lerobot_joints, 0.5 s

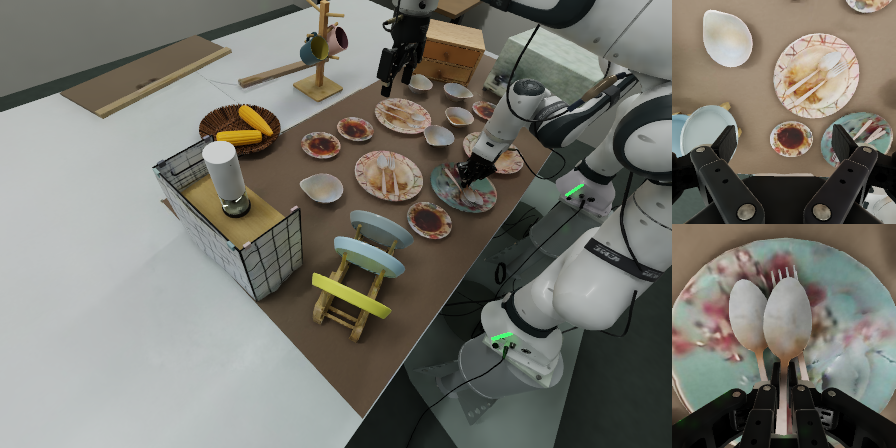R joints 34 21 22 -112 -9 130 -74, 338 121 33, 0 0 -100, 70 71 0, 10. L joints -3 8 -4 -80 1 83 -6, 574 353 340, -8 2 -100, 1 -100 -2, 88. Camera 263 988 723, 31 -50 -81, -74 -66 11
{"right_j1.pos": 33.5, "right_j2.pos": 21.3, "right_j3.pos": 22.1, "right_j4.pos": -111.7, "right_j5.pos": -9.1, "right_j6.pos": 129.9, "right_j7.pos": -74.2, "right_grip.pos": 11, "left_j1.pos": -3.2, "left_j2.pos": 8.3, "left_j3.pos": -3.8, "left_j4.pos": -79.8, "left_j5.pos": 1.5, "left_j6.pos": 83.1, "left_j7.pos": -5.7, "left_grip.pos": 100}

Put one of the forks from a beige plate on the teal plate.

{"right_j1.pos": 33.2, "right_j2.pos": 19.1, "right_j3.pos": 22.5, "right_j4.pos": -111.0, "right_j5.pos": -7.9, "right_j6.pos": 127.3, "right_j7.pos": -75.0, "right_grip.pos": 24, "left_j1.pos": -3.2, "left_j2.pos": 8.3, "left_j3.pos": -3.8, "left_j4.pos": -79.8, "left_j5.pos": 1.5, "left_j6.pos": 83.1, "left_j7.pos": -5.7, "left_grip.pos": 100}
